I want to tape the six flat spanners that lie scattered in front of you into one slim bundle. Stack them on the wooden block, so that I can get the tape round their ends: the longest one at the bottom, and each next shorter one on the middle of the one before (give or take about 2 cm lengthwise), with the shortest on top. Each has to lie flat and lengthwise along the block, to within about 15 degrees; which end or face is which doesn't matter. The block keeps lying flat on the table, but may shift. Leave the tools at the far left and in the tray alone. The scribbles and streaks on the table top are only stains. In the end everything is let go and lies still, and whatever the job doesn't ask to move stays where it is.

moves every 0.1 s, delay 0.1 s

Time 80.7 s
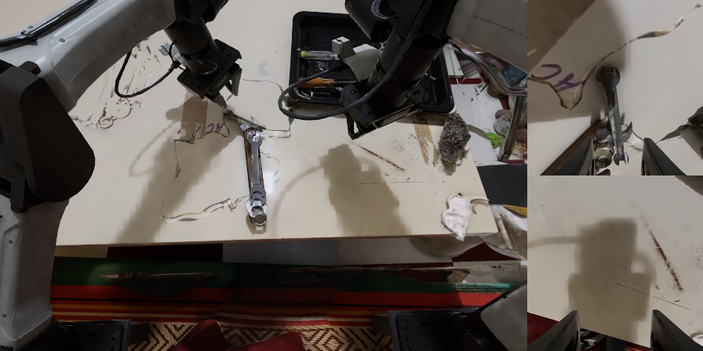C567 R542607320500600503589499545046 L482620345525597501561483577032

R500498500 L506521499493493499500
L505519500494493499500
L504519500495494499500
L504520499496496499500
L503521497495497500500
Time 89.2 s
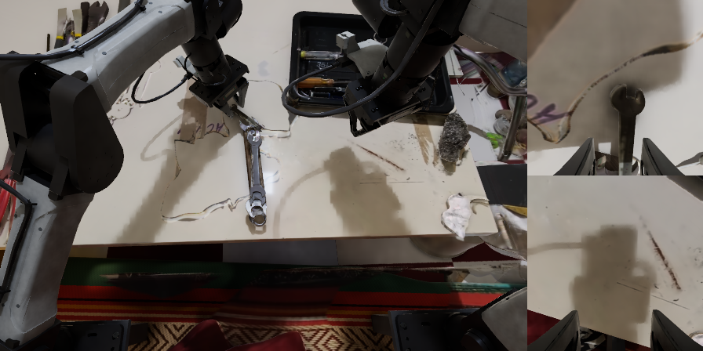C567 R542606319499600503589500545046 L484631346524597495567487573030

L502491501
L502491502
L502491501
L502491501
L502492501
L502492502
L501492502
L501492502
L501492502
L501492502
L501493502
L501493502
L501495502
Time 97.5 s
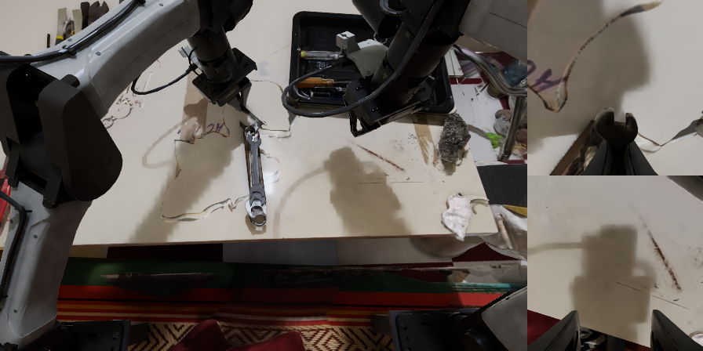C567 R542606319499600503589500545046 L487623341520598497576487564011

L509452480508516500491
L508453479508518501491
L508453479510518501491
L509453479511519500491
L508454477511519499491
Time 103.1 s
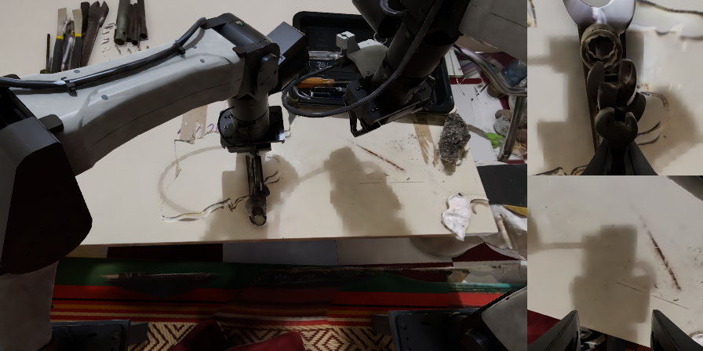C567 R542606319499600503589500545046 L496624319504600503599495510011

L499498500
L499495500
L499493500
L499492500
L499494499
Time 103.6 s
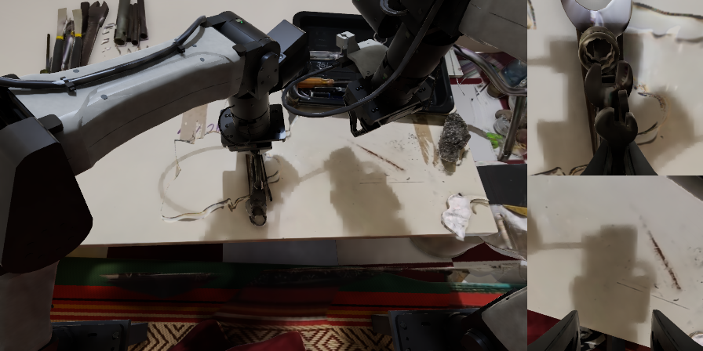C567 R542606319499600503589500545046 L496624319505600504599495510011

L499496499
L499496499
L499496499
L499496499
L499497500
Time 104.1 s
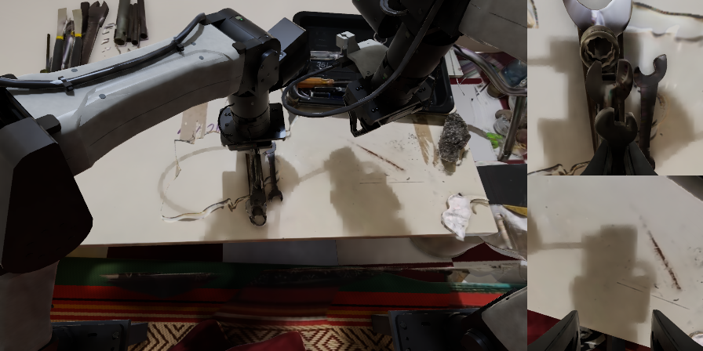C567 R542606319499600503589500545046 L496623319505600503599495510011

L499498500
L499498500
L500498500
L500498500
L500498500
L500498501
L500498501
L500498501
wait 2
L500488500
L500479500
L496471503
L491469504
L481478505
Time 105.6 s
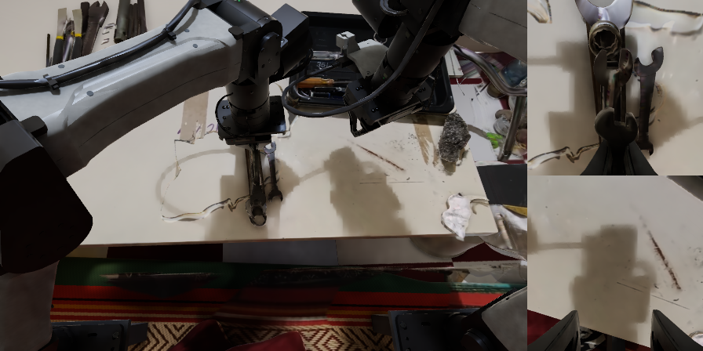C567 R542606319499600503589500545046 L495617318503600502599497511011

L472484508
R493502499500502500496 L462487507502501499491
R487505499500503501500 L456493505
R488505499500504501500 L467497502501504501491
R477510498501506501494 L467498501501504501491
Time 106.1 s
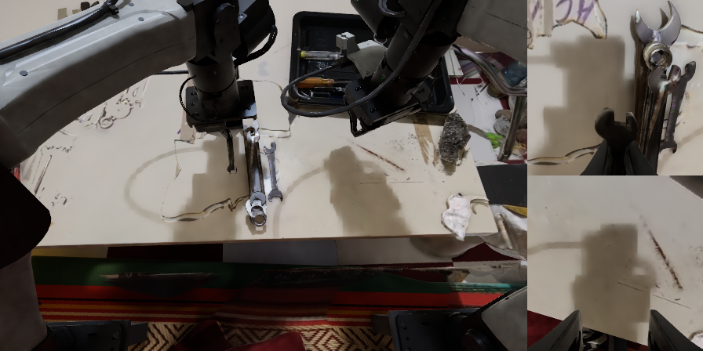C567 R541607319499600502590500543043 L481613322503600503599497515011

R468513496501508502494 L463498501501504501491
R472513495500507502500 L470497499500504500491
R470515494499509502495 L468496502501504500491
R465516495500510502495 L469498501501504500491
R462516493500509502500 L469499499500505500491
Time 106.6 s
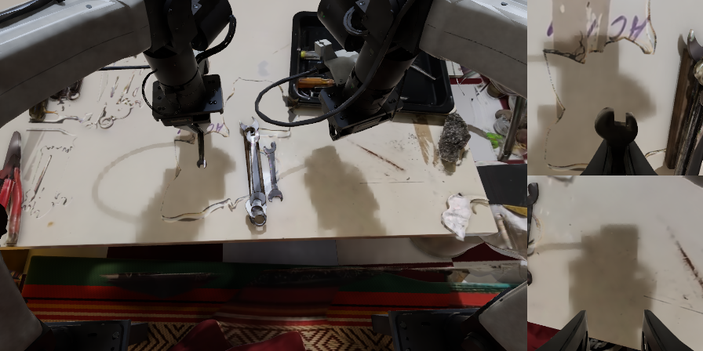C567 R530612319498600504593501537033 L469613324502600503599497514011

R459517493500510503495 L467506501501504500491
R459515495500511503495 L466514501501504500491
R462513496500510503500 L469516498500504501491
R461508498501511504495 L470519497499504501491
R460500500503512506495 L471521498500504501491
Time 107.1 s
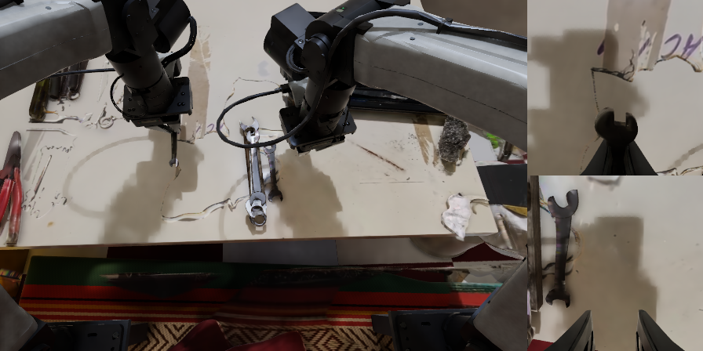C567 R517620315498600502596501528026 L457618327502600504599498514011

R463504501503513507493 L474523497500504501491
R467511501502513506495 L477523496500504501491
R478517501501513505500 L486520494499504501491
R487519500500512504500 L492518493499504501491
R494514497499509503500 L496514493499503501491
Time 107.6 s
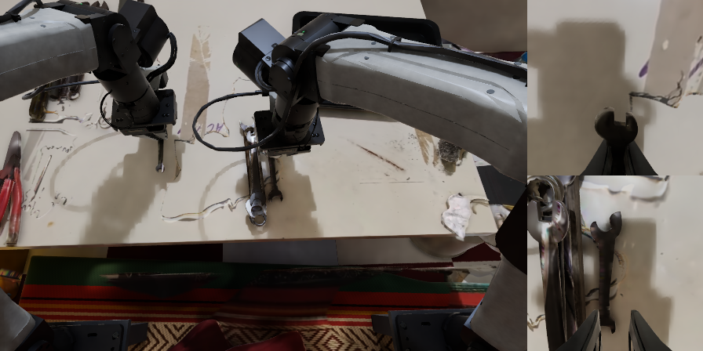C567 R507624316492599507599507515020 L450626328501600505599498513011

R497515495498507502500 L497514492498503501491
R496514496499506502500 L497514492498503501491
R496514496499505501500 L497514492498503501491
R497511496499504501500 L497514491497502501491
R497511497 L497513491497502501491
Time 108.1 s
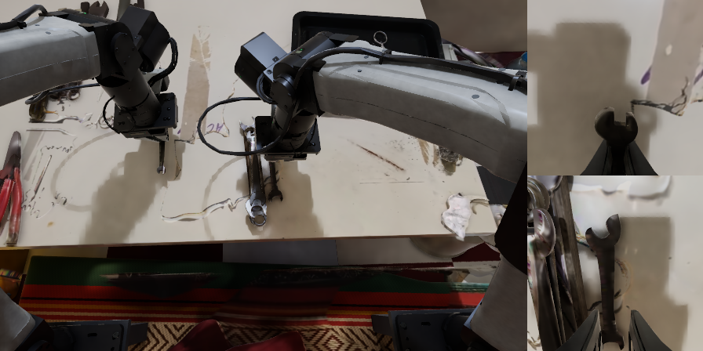C567 R507629316491599507599508508020 L450628328501600507599498512011

R497511496 L497514491497502501491
R497511497 L497514491497502501491
R497510497 L497513491497502501491
R497510497 L497512491497502501491
R497507497 L497512491497502501491
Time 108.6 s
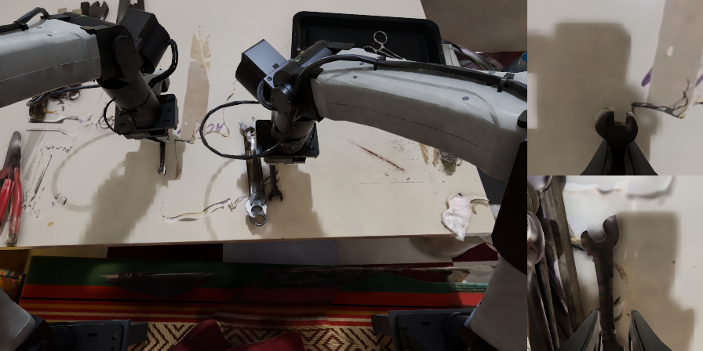C567 R507631316491599507599509507020 L450629328501600507599498512011

R497506497 L497512491497502501491
R496505497 L497511491497502501491
R496504497 L498509493497502501491
R497504497 L499505496
R496504497 L499504498
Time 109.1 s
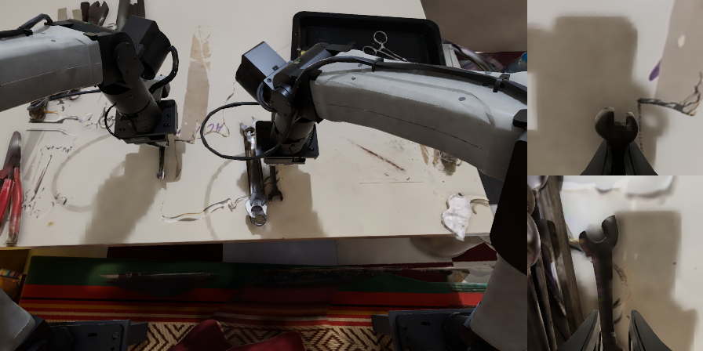C567 R506632316491599507599509507020 L449631326501600505599499511011

R497504497 L499504498
R497503497 L500503499
R498501498 L500502499
hold
hold
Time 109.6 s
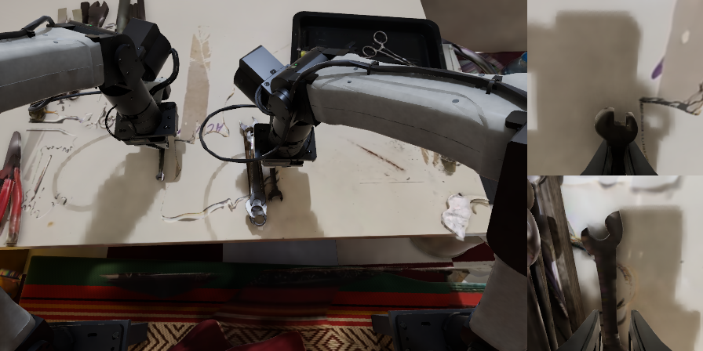C567 R506633315491599506599509506020 L449632326501600504599499510011

hold
R498503498500498499500 L500504500
R496506497499497499500 L500507500498500500491
R496510497499497498500 L500509500497500501491
R496510498499497498500 L500508500
R497505500 L501503502
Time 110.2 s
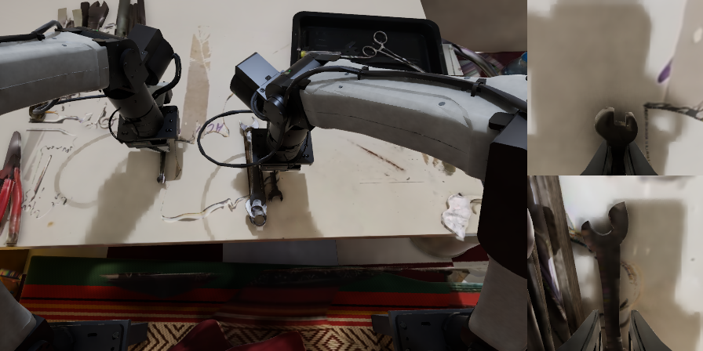C567 R505636313493600504599507508020 L449635325499600501599500510011

R497504502 L501500503500500500491
R497503504500498500500 L501501503
R498503503 L501501504499500500491
R499503502 L501501504
R498501504500499500500 L501502504
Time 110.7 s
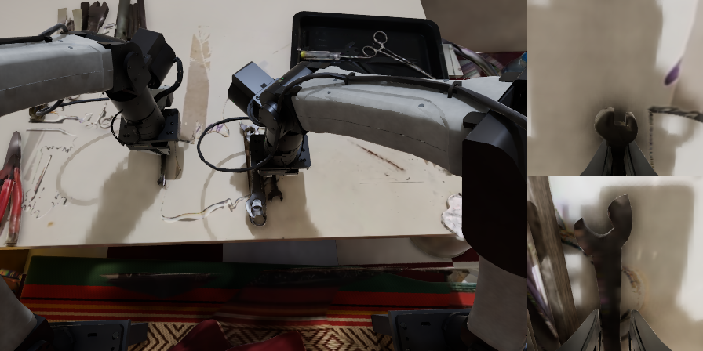C567 R505639313494600503599506508020 L449636325499600500599501510011

R498501504 L501503504
R498502504 L501504504
R498502504 L502504504
R498502504 L501504504
R498502504 L501504504
R498502504 L501504504
R498502503 L501504504
R499502502 L501504504
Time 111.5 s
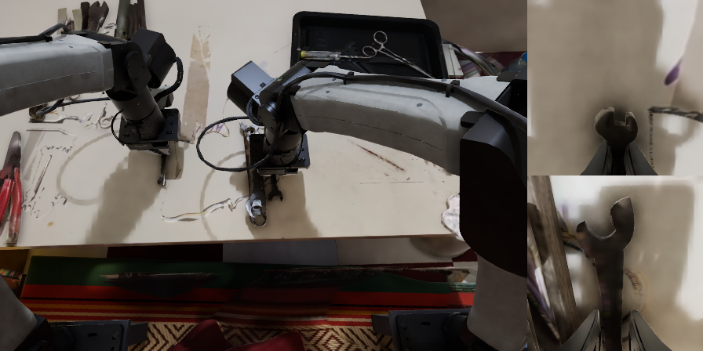C567 R505639313494600503599506508020 L449636325499600500599501510011

R499502502 L501504504
R500502502 L501504504
R500502502 L501504504
R500502502 L501504504
R500502501 L501504504
R500502501 L501504504
R500502501 L501504504
R500502501 L501504504
R501502501 L502504504
R501502501 L502504504
R501502501 L501504504
R501502501500500499480 L501503502499500500521
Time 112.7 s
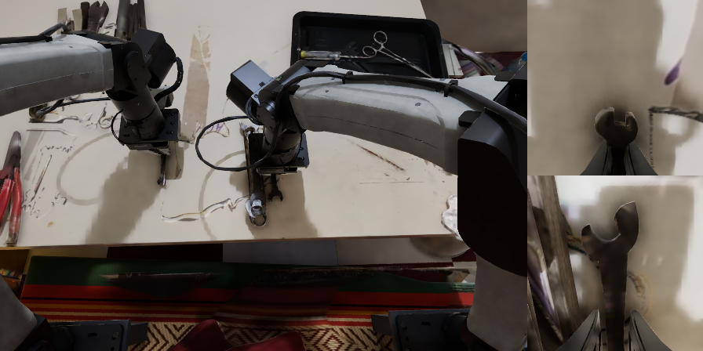C567 R504639314494600503599506509020 L449636325499600500599501510011

R501501501500500499480 L500503500499500500521
R500501500500500500490 L501503500499500500515
R501501499499500500490 L503503500
R503490499499500500490 L503503500
R504479500 L503503500
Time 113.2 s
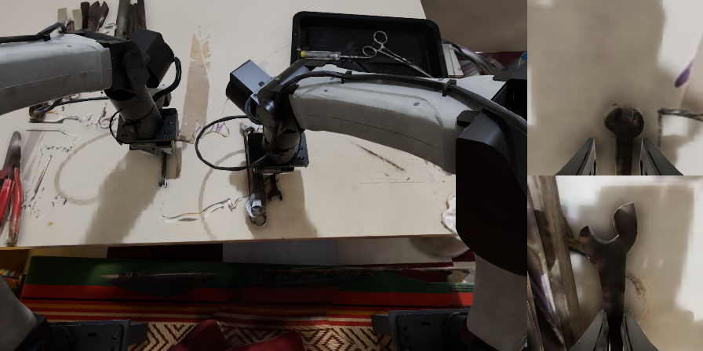C567 R504639314494600503599506509011 L448636325498600500599502511030

R504469501 L504503500
R501459504 L503503500
R498452506504500503490 L503503500
R497447507505500504490 L503503500
R494445507506500505490 L503503500
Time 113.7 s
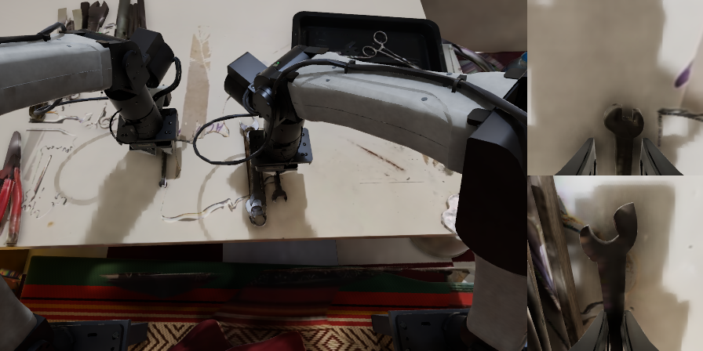C567 R506633312499600497599501510011 L448636325498600500599502511030

R490443507506499506490 L503503500
R484448505507499506490 L503503500
R479454503507498505490 L503503500
R477465499506498504491 L503503500
R476475496505497502490 L503503500
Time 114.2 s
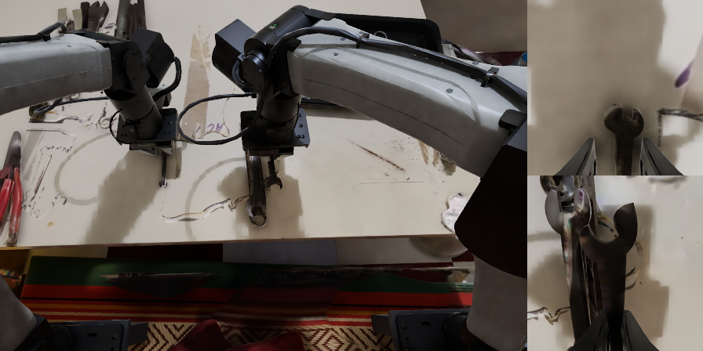C567 R500620313495600501599505513011 L448636325498600500599502511030

R483489496504499500490 L503503500
R488495498503500499490 L503503500
R494496501504501500490 L503503500
R498495503504502500491 L503503500
R501495503504502500491 L503503500
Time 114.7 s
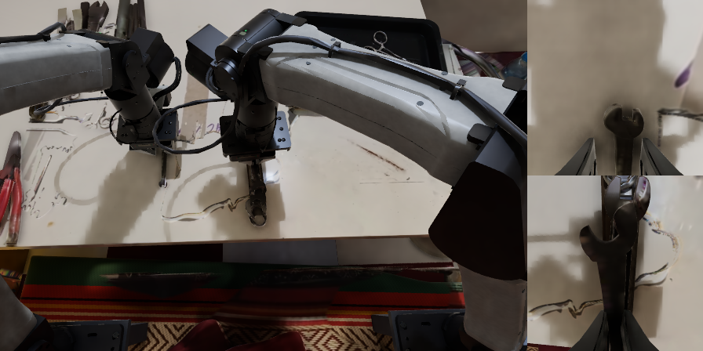C567 R495622311496600500599504516011 L448636325498600500599502511030

R502495502504502500490 L503503500
R503498500503502500491 L503503500
R504501499502502499491 L503503500
R504500499502502499490 L503503500
R504498499502502499490 L503503500
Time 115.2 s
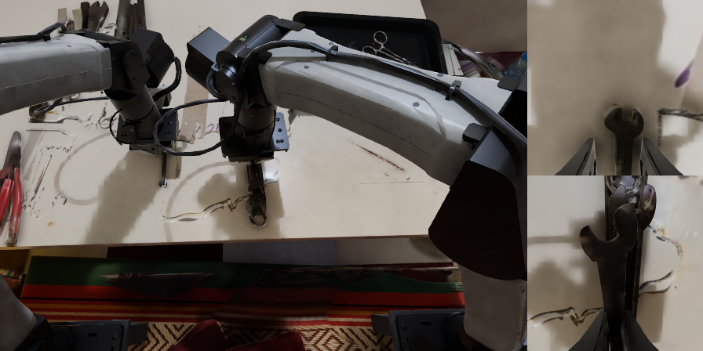C567 R494624312495600502599505516011 L448636325498600500599502511030

R504499499502502499490 L503503500
R504497499502502499491 L503503500
R504496499502502499491 L503503500
R504495499502502499491 L503503500
R504495499502502499491 L503503500
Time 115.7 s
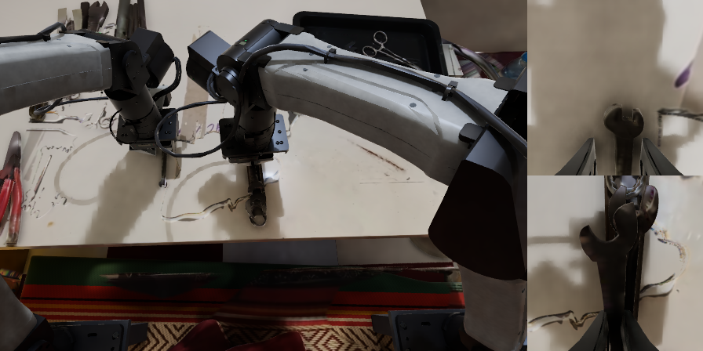C567 R494625312495600502599505516011 L448636325498600500599502511030

R504494499502502499491 L503503500
R504494499502502499491 L503503500
R503493499 L503503500
R502492500 L503503500
R501491500 L503503500
R500491501 L503503500
